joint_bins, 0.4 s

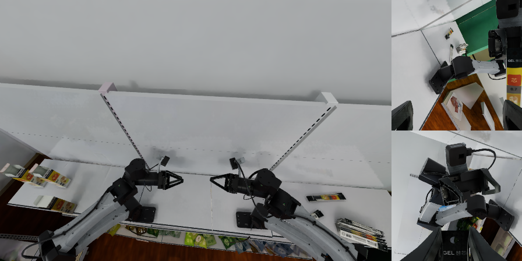R joints 51 27 33 -13 -27 68, 91 -71 307, 19 98 -10, 30 -16 -94, 24. L joints -36 32 24 -7 47 -51, 110 74 240, 9 -98 -18, -44 -20 87, 77. Camera -121 -12 882, 62 3 -78, 5 -100 0

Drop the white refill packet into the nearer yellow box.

146 144 124 162 132 121 51 105 145 130 167 134 111 203
